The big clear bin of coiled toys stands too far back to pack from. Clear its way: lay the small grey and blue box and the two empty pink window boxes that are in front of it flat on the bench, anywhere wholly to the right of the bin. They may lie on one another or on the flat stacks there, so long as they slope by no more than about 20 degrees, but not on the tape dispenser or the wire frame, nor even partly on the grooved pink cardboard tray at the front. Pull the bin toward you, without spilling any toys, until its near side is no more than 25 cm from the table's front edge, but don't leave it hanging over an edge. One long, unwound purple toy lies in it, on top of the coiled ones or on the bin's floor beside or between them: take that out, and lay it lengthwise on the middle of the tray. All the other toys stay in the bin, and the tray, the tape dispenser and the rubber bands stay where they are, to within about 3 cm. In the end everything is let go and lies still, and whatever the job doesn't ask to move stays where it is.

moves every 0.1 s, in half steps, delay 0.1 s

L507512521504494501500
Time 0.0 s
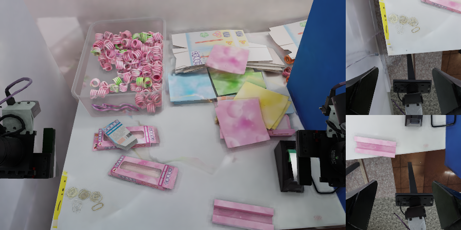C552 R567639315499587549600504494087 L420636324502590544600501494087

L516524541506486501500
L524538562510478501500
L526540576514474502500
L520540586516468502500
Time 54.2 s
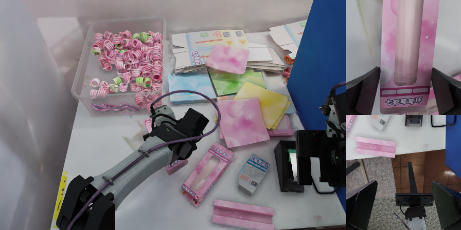C552 R567639315499587549600504494087 L490690369474575560591500540081

L562476545503544508500
L548476561503544508500
L543474579505542505500
L536482586508542503500
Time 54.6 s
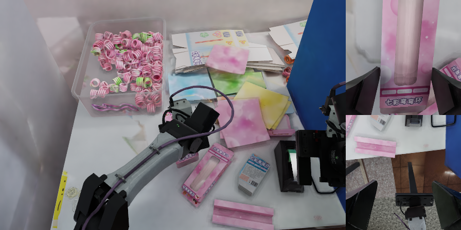C552 R567639315499587549600504494087 L503691375487576564598501518081

L526492585508540503500
L517516567507540505500
L517526549508536503500
L518520531508532501500
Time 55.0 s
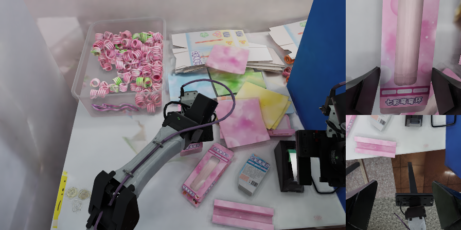C552 R567639315499587549600504494087 L506695383497577564600502503081

L517518525510522499500
L511518522510516499500
L505516523512510500500
L503504523512506500500
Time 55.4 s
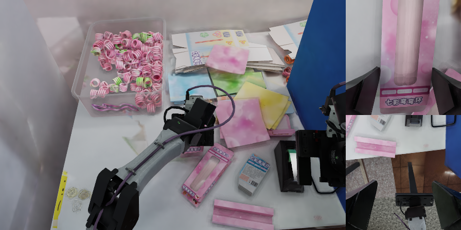C552 R567639315499587549600504494087 L508703383504578563600502491081

L501498522512502500500
L499494522512502500500
L495500520510500499500
L494506517508500501500
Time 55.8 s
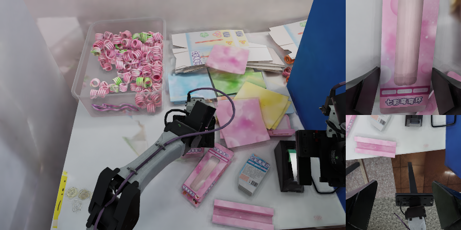C552 R567639315499587549600504494087 L509704384505577564599502490081

L494506515508500501500
L494508515508500501500
L492506513508500501500
L492500513508500501500
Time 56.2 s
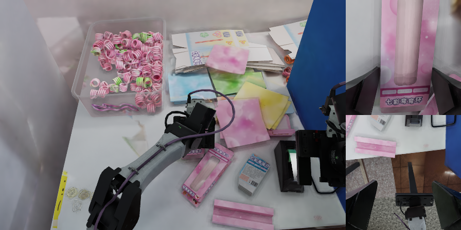C552 R567639315499587549600504494087 L509706385506576565599501490081

L490498511506500503500
L490498511
L491498509
L491498509
L491498509
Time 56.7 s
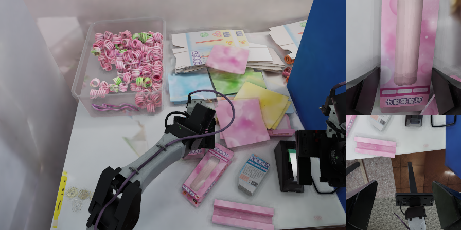C552 R567639315499587549600504494087 L510706385506575565599501489081

L491498507
L489498505
L490498503
L490498503
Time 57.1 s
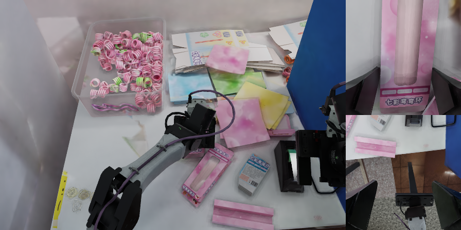C552 R567639315499587549600504494087 L510706386506574567599502488081

L490500501
L490498501
L490500501500498500514
L490498499500498500507
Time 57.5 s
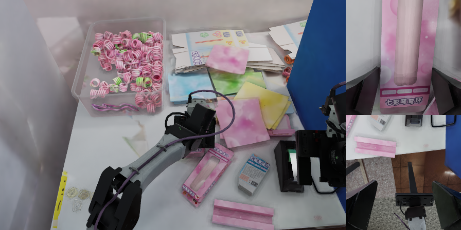C552 R567639315499587549600504494087 L510706386506574567599502488082

L490498499500498500505
L496488499
L496488497
L497488495
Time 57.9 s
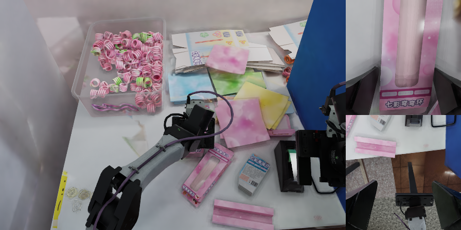C552 R567639315499587549600504494087 L509708386506574567599502489086

L498464498502498498500
L500440500507498497500
L502414502511498493500
L503388505516500490500
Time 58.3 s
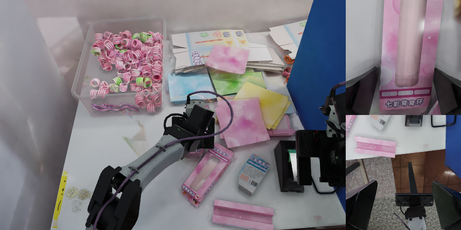C552 R567639315499587549600504494087 L508707386506574567599502489086

L501364508517506496500
L499352510518512505500
L491352507516520516500
L484352502516526527500
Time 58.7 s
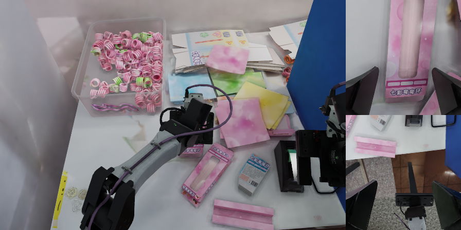C552 R567639315499587549600504494087 L507697386507572569599503486086

L472356498513530534500
L464358497515532538500
L452370499514532540500
L437386499514534542500
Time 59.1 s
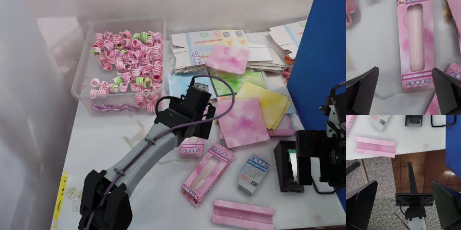C552 R567639315499587549600504494087 L504686385506572569594519472086

L427402504514534542500
L418416507514534542500
L418432511512534542500
L424440520515536538500
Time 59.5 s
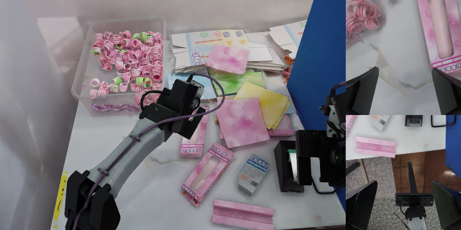C552 R567639315499587549600504494087 L491680384500573569582539458086

L433442529519538537500
L439438534519540535500
L443432542522542531500
L447428547522542529500
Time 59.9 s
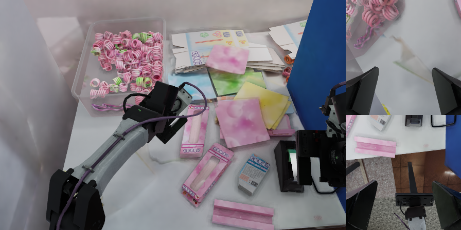C552 R567639315499587549600504494087 L475682384494573568564555446086

L446430551522542529500
L450430553522542531500
L451432558522542531500
L453434558522542531500
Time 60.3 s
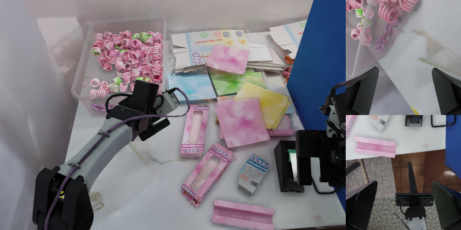C552 R567639315499587549600504494087 L459683389492571570541566437086

L455434558520540529500
L460434557521538525500
L479432548520530517500
L488438545520530515500
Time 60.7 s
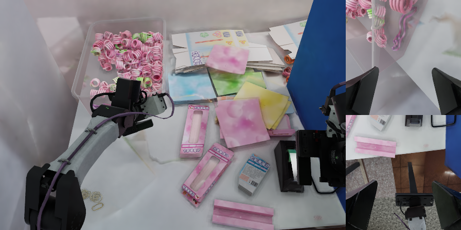C552 R567639315499587549600504494087 L446682395491569571522571433086

L496444540518528515500
L497448538518528515500
L495454536516524512500
L504456529515518508500
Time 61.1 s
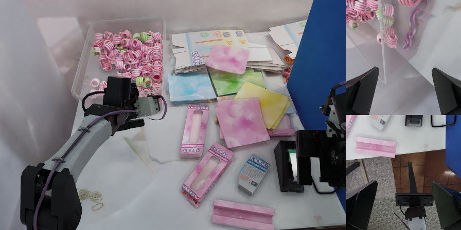C552 R567639315499587549600504494087 L441681398492568573508574433086

L512460530516516504500
L516464531516514502500
L515468534516514502500
L511474536514512502500
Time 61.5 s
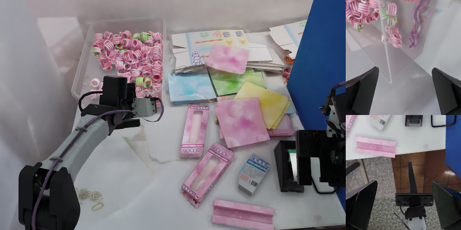C552 R567639315499587549600504494087 L440680399492567574503574433086

L509478536514512502500
L513480534512512500500
L518482533512510498500
L520484531510508497500
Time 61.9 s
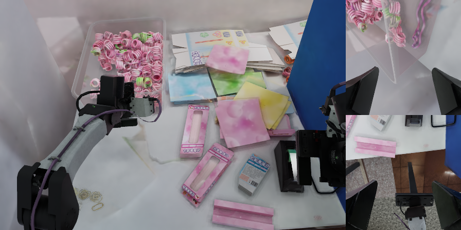C552 R567639315499587549600504494087 L438679400492566575499575434086

L522484529511508495500
L522482529513508496500
L522478529513506496500
L519476525513506496500
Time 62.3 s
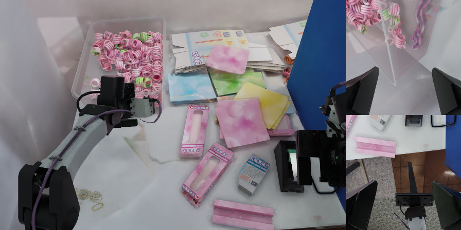C552 R567639315499587549600504494087 L439680401493565575498575434086

L516480518508504497500
L511488508505502497500
L508494503
hold
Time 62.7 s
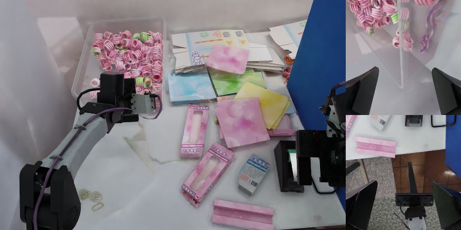C552 R567639315499587549600504494087 L440677404496562579498579438086

L500504498
L498504498
L498504498
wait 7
L500514512
L499522522
L501522522
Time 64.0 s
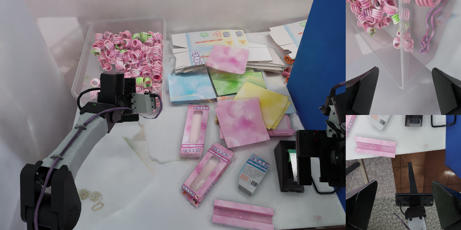C552 R567639315499587549600504494087 L440678406496562579498579438086

L501524520
L499514518
L499508520
L498506512
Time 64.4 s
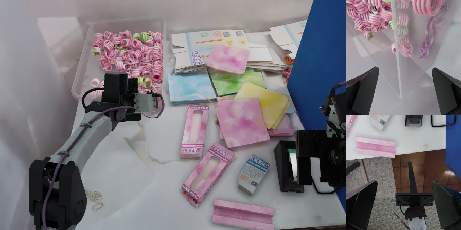C552 R567639315499587549600504494087 L441682409496562578498578438086

L497508510
L495512509
L494512513
L492516513
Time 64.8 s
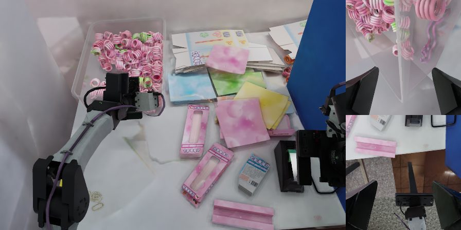C552 R567639315499587549600504494087 L442683412496561579498579439086

L491514509
L490510503498500502460
L490506501498500502460
L490504499498500502460
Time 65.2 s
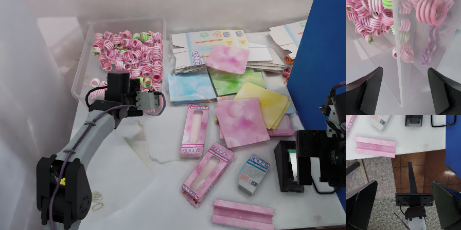C552 R567639315499587549600504494087 L442684413496561579499579439047

L490504499498500502460
L490504499498500502460
L491494507504500503472
L491494507504500503472
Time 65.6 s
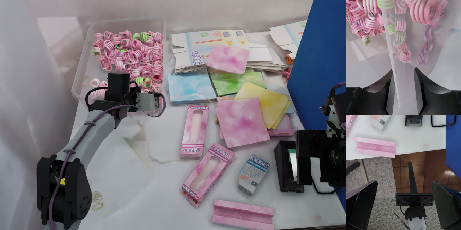C552 R567639315499587549600504494087 L442686412496563577498577437029

L491494507504500503472
L491494505
L491494505
L491494505
L493494505
L491494505
L493494505
L493494505
L491494505
L491494491
L491494475
L493494452
L494494428
L495496406494498501490
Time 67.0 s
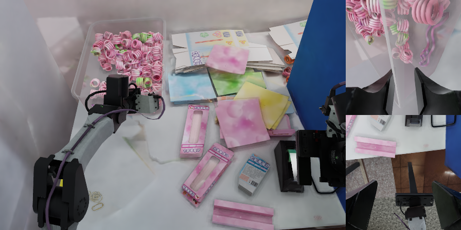C552 R567639315499587549600504494087 L442685411498559581497581441030

L497498393490498501490
L497498391490496501490
L496498388490494501490
L500498387490494501490
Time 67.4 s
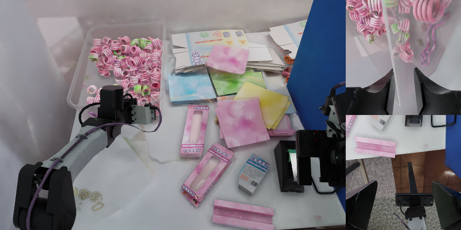C552 R567639315499587549600504494087 L439685399499559581497581441027

L502500385490494501490
L502500383490494501490
L503502381490494501476
L503504381490494503476
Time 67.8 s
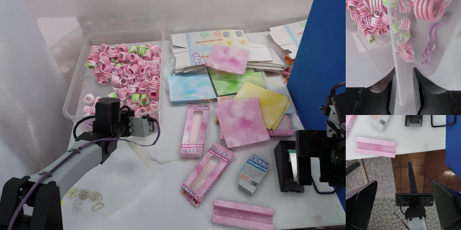C552 R567639315499587549600504494087 L439684386499559581497581441023

L505506380490494503478
L503506379490494503478
L503506379490494503479
L501508379490494503480
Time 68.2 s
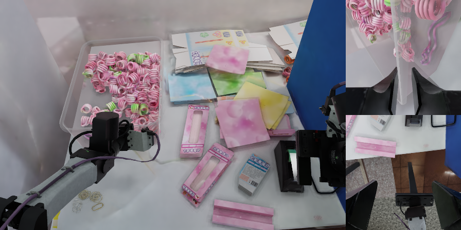C552 R567639315499587549600504494087 L440683373499558581498581442020

L499510379490494503481
L497512376489494505482
L495512376489494505483
L494514402487494504484
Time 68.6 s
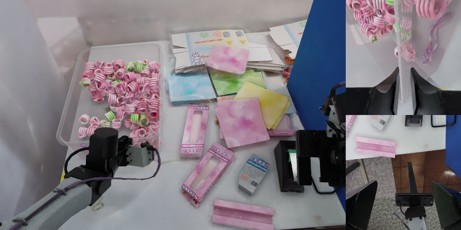C552 R567639315499587549600504494087 L441682362499557582498582443016

L493516408487494504485
L492516414487494504486
L491516408487494504490
L489516418487494504490
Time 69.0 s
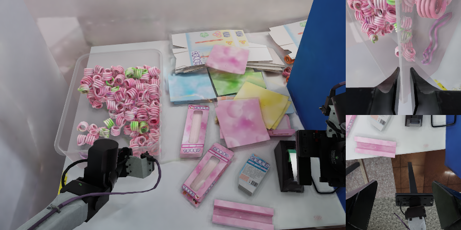C552 R567639315499587549600504494087 L441682353499557582499582443015

L489516424487494506490
L490516430487496504490
L488516430487496504490
L488516430487496506490
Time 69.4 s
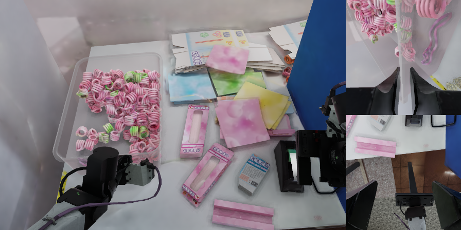C552 R567639315499587549600504494087 L441682349499557582499582443015

L489516434487496506490
L489516436487494506490
L489516436489494507490
L487516438489496507490
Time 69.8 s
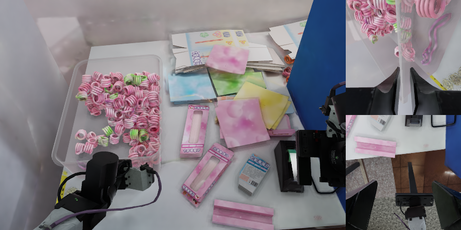C552 R567639315499587549600504494087 L441682346499558582499582442015

L486516441489496507490
L485516449489496507490
L486516454489496507490
L486516456489496507490
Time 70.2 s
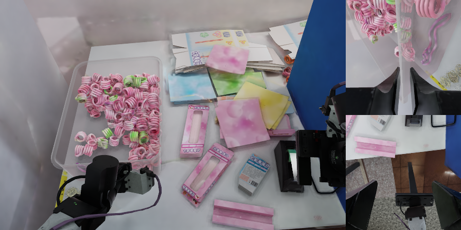C552 R567639315499587549600504494087 L442682344499558582499582442015

L486516456489496507490
L486516456489496507490
L486516456489496507490
L486516456489496507490
L493508477493498503516
L500500498500500500516
L500500498500500500540
L500500498500500500528
L505496497500502500517
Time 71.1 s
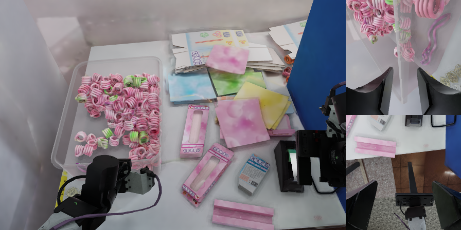C552 R567639315499587549600504494087 L442683344499558581499581442056

L505494495
L505492495
L505492495
L503494494
L499492482498500502500
L493492467495500503500
L498464455498500502500
L505442448500502498500
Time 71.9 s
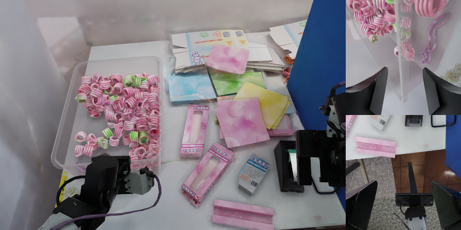C552 R567639315499587549600504494087 L442680343500557582499582443056

L511420465495508491488
L512400490490510484488
L511412508481514479492
L505442507473518478500
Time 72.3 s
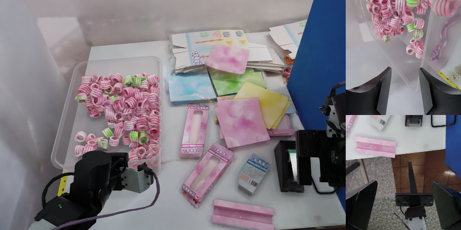C552 R567639315499587549600504494087 L445661343508553584501585447045

L501486504462520482500
L507512505454524483500
L512514514454528483500
L513504520456528482500
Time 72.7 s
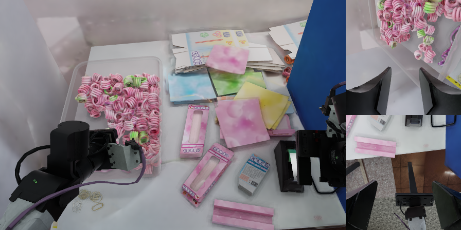C552 R567639315499587549600504494087 L444652348519561577506577437045

L512506526458528482500
L514512530458530484500
L512528530456528484500
L512538528456528486500
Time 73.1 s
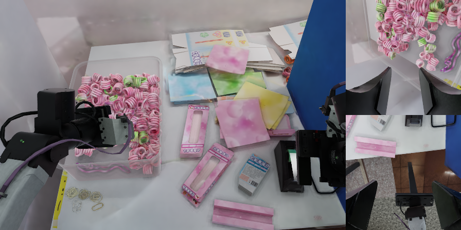C552 R567639315499587549600504494087 L443647358532568567505569428045

L512546518456526486500
L513548508456526486500
L513544496456524484500
L512540490456524484500
